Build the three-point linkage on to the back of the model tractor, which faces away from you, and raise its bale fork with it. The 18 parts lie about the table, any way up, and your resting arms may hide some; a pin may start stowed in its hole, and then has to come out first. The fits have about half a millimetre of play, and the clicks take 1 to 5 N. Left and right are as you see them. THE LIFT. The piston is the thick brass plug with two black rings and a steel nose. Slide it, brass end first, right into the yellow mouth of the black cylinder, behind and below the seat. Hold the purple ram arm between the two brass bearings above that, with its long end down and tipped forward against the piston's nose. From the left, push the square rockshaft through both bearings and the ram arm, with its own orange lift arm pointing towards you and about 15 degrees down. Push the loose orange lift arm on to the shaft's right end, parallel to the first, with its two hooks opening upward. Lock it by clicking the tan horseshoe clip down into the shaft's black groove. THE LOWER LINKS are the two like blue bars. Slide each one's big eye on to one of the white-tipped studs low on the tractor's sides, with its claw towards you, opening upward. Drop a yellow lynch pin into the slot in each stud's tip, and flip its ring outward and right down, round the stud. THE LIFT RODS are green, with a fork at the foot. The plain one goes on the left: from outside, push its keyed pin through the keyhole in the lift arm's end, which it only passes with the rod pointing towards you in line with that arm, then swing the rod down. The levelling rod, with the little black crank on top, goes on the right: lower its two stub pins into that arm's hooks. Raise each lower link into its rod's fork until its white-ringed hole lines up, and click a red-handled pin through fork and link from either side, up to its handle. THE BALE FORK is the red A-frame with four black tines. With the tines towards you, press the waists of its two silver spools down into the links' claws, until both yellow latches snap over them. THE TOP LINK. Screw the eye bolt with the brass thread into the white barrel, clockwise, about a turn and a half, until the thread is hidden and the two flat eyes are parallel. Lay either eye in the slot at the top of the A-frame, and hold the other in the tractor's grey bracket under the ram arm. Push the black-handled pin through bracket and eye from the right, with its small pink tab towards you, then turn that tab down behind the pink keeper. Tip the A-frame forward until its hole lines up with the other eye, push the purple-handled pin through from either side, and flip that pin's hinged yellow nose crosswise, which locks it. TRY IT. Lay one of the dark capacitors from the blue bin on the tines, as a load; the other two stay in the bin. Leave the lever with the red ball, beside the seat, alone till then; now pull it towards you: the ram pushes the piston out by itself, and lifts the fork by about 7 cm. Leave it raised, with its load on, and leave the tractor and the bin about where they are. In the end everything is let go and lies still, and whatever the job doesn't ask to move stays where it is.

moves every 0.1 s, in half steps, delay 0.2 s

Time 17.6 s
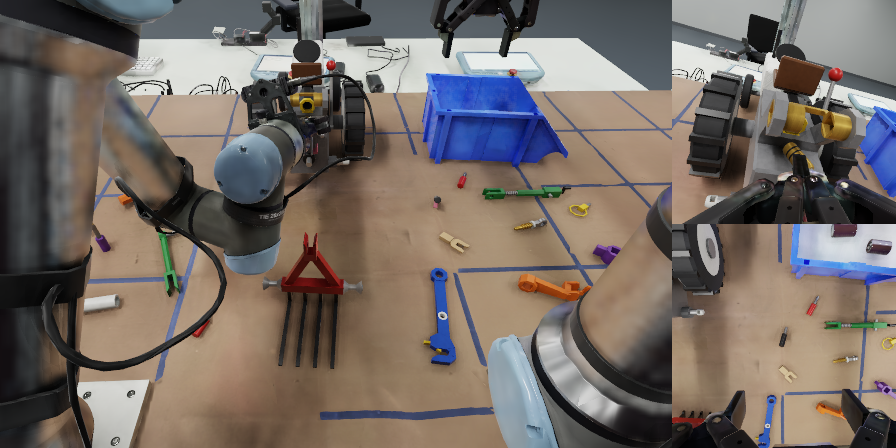C544 R553564403502600499600499505088 L484597415514532594595469496000

L499498520
L499498516
L499498514
L497498510
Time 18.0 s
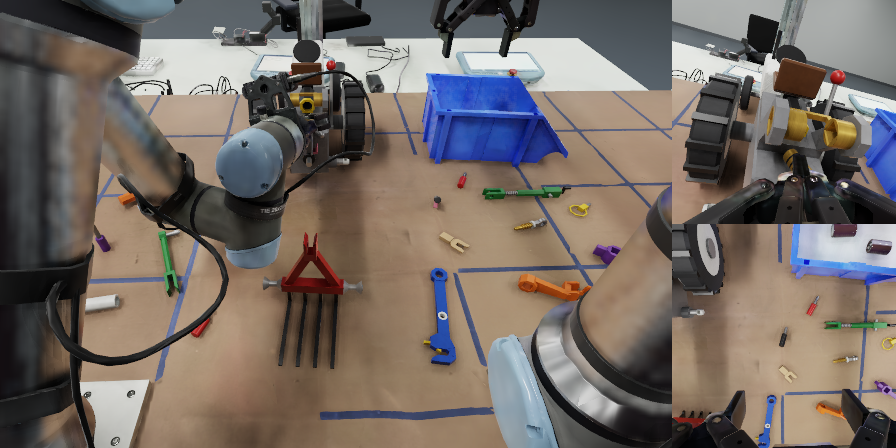C544 R553564403502600499600499505088 L484597417514532594595469496000

L498498508
L498498504
L500500504
hold
